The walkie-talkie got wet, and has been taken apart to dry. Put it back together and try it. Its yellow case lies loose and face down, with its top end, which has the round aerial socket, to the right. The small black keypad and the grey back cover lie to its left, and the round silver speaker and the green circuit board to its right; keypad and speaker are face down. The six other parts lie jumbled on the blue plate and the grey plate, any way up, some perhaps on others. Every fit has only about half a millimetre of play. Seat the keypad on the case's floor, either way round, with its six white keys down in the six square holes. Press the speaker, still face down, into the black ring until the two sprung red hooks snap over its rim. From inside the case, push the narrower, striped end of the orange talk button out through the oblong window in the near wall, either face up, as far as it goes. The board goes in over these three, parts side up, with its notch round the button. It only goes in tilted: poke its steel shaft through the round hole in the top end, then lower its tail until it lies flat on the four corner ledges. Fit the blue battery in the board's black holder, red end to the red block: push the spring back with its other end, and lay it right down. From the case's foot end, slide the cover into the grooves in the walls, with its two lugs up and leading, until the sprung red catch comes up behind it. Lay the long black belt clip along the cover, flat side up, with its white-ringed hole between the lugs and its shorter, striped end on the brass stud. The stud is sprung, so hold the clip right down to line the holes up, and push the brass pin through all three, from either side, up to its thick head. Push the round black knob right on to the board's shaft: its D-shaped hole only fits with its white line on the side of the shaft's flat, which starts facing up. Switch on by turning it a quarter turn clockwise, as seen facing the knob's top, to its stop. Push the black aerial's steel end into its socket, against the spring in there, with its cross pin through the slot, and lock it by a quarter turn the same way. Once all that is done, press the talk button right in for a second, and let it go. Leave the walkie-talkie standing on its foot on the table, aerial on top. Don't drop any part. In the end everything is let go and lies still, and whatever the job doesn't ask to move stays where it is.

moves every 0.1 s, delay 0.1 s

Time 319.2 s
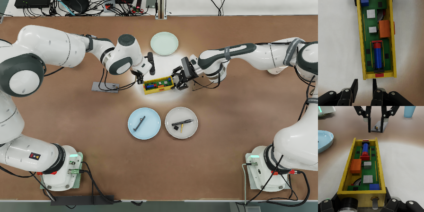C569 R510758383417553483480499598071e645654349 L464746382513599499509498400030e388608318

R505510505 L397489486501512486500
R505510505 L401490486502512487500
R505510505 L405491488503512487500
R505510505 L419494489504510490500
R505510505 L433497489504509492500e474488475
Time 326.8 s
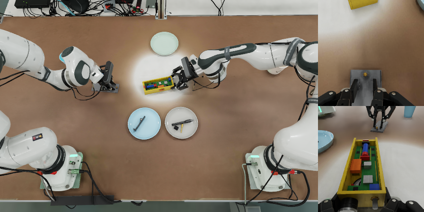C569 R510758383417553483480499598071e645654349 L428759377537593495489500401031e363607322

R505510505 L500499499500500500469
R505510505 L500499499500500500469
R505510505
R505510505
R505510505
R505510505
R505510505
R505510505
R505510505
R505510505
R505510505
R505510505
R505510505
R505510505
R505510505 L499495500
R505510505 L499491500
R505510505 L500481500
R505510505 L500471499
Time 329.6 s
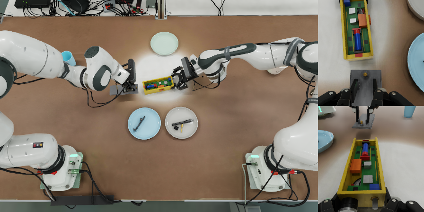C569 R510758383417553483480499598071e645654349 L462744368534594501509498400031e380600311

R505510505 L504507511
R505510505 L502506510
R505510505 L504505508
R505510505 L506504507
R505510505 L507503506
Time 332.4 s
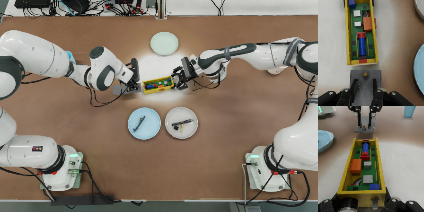C569 R510758383417553483480499598071e645654349 L463745371534594502511498401031e383602314

R505510505 L498500499
R505510505 L498500499
R505510505 L498501499
R505510505 L499502499
R505510505 L500503500
R505510505 L502504501
R505510505 L503504501
R505510505 L504506502
R505510505 L506507502
R505510505 L507508503
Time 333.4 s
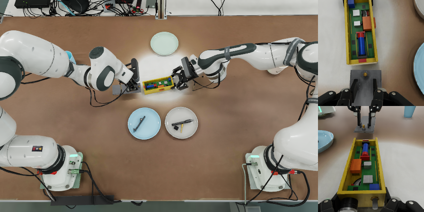C569 R510758383417553483480499598071e645654349 L463746371534594502510499401031e384602313

R505510505 L508509503
R505510505 L508508504
R505510505 L509508505
R505510505 L509507505
R505510505 L509507506
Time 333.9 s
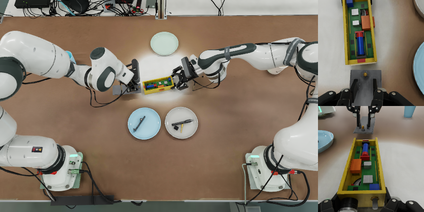C569 R510758383417553483480499598071e645654349 L463746370533594502510499401031e384602313

R505510505 L509507506
R505510505 L510508506
R505510505 L510508506
R505510505 L511508506
R505510505 L511508507
R505510505 L511508507
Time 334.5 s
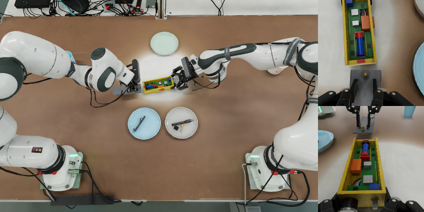C569 R510758383417553483480499598071e645654349 L464746370533594502510499401031e385602313

R505510505 L511509507
R505510505 L511509507
R505510505 L511510507
R505510505 L511510507
R505510505 L511510507
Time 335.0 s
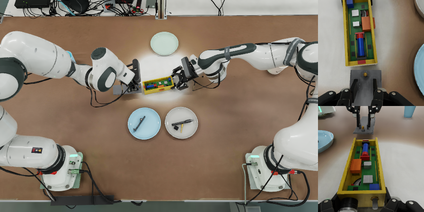C569 R510758383417553483480499598071e645654349 L464746371533594503510500401031e385603313

R505510505 L511511507
R505510505 L511511507
R505510505 L511511506
R505510505 L509510504
R505510505 L506507503
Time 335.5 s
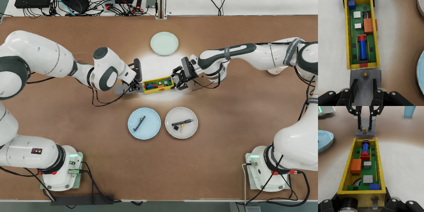C569 R510758383417553483480499598071e645654349 L467748372534594502511499401031e386604315

R505510505 L503504502501500500490
R505510505 L501501502
R505510505 L500501501
R505510505 L500501501502500500490
R504510504 L499500502
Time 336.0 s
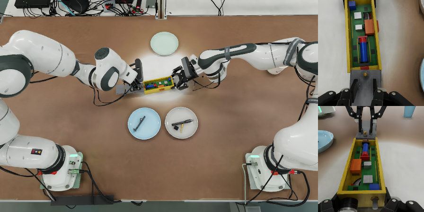C569 R511758383417553483480499598071e645654349 L468749373534594503510500401031e387605317

R504510504 L499500502
R504510504 L499500502502500500490
R504510504 L499501502
R504510504 L500501501502498500490
R504510504 L501500501502497500490
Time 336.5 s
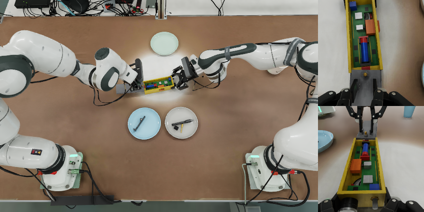C569 R511758383417553483480499598071e645654349 L468749374534594505511501401031e388606317

R504510504 L501500501502495500490
R503510503 L502500500502495500490
R503510503 L501500500501495500490
R502510502 L502500499501494500490
R501510502 L501499498501496499490
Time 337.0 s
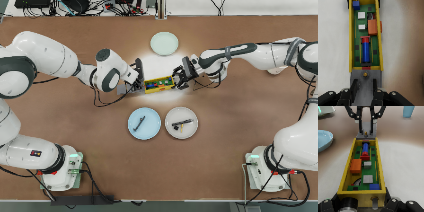C569 R511758384417553484480499598071e645654349 L468749375533594507516501401031e389606317

R501510501 L501499498501497499490
R501510501 L499500498
R501510501 L498500498
R501510501 L498499498
R501510501 L498499498
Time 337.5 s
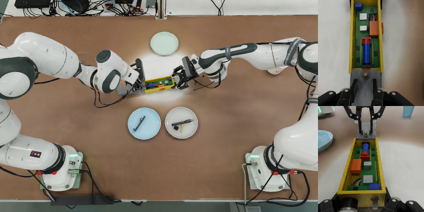C569 R511758384417553484480499598071e645654349 L469749374534594508518502402031e390606316

R501510501 L498499498
R501510501 L498499498
R501510501 L498499498
R501510501 L498499498
R501510501 L498499498
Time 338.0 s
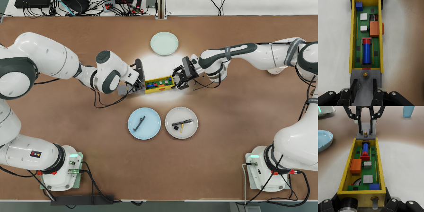C569 R511758384417553484480499598071e645654349 L469749374534594509519502402031e390606316

R501510501 L498499498
R501510501 L498499498
R501510501 L499499499
R501510501
R501510501 L501499499
R501510501 L502499500
R501510501 L502499500499500501490
R501510501 L503499501
R501510501 L504499501
R501510501 L505499501499499501490
R501510501 L506499502
R501510501 L507499502498498502490
R501510501 L507499502498498502490
R501510501 L507499502498498501490
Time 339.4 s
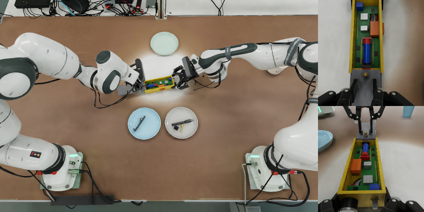C569 R511758384417553484480499598071e645654349 L469749374534594509520502402031e390606316

R501510501 L509499502
R501510501 L510500503
R501510501 L511500503
R501510501 L513500503
R501510501 L514500503
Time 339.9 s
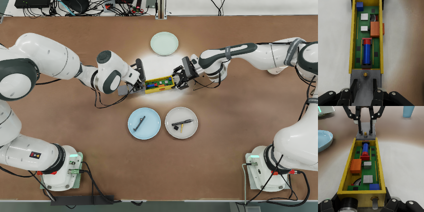C569 R511758384417553484480499598071e645654349 L470749374533594509520502402031e391606315

R501510501 L515500504
R501510501 L516500504
R501510501 L517500504
R501510501 L519500504
R501510501 L522500505
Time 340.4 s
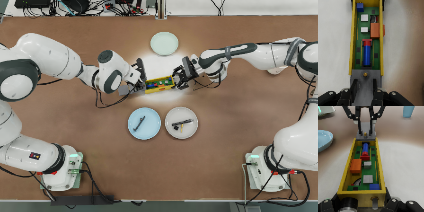C569 R511758384417553484480499598071e645654349 L470749375533594509521502402031e392606315

R501510501 L524500506
R501510501 L526500506
R501510501 L528501507
R501510501 L528501507
R501510502 L525502507
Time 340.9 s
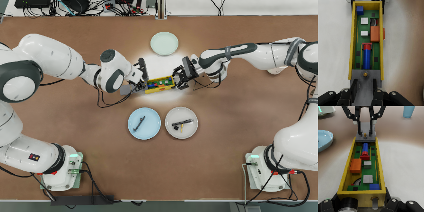C569 R511758384417553484480499598071e645654349 L473749375532594509521502402031e394606315

R501510502 L525503507
R501510502 L525503507
R501510502 L523503507
R501510502 L524502507
R501510502 L525502507
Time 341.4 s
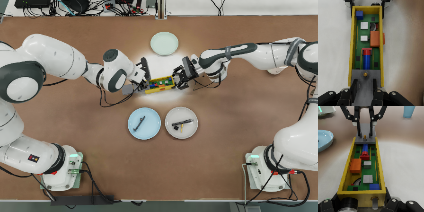C569 R512758384417553483480499598071e645654349 L476749375533594508521501402031e395607315

R501510502 L525502507
R501510502 L523502507
R501510502 L521502507
R501510502 L520502506
R501510502 L519502506
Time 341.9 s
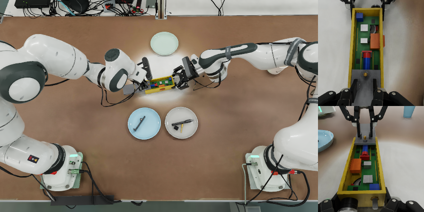C569 R512758384417553483480499598071e645654349 L477749375533594508521501402031e396607315

R501510502 L519502506
R500510502 L518502506
R500510502 L514502505
R500510502 L509501504
R500510502 L504501503
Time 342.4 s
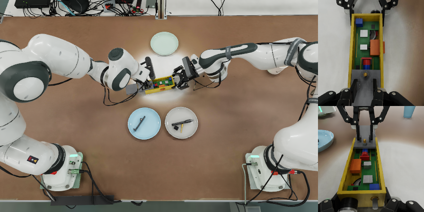C569 R512758383417553483479499598071e645654349 L482749376533594508521500402031e398609317

R500510502 L501500503
R500510502 L498500502
R500510502 L497500502
R500510502 L497500502
R500510502 L497500502
R500510502 L497500502
R500510502 L497500502
R500510502 L497500502
R500510502 L497500502
R500510502 L497500502
R500510502 L497500502
R500510502 L497500502
R500510502 L497500502
R500510502 L497500502
R500510502 L497500502
R500510502 L497500502
R500510502 L506500503
R500510502 L515500505
R500510502 L523500507
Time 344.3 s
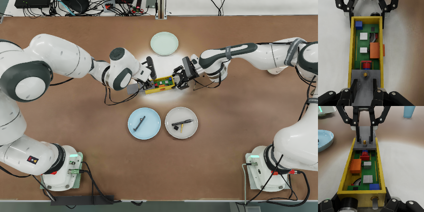C569 R512758384417553484480499598071e646654349 L483749377532594508520501402031e399610317

R500510501 L532500508
R499510500 L539500507
R498510499 L544500507
R498510499 L544500506
R498509499 L542500505
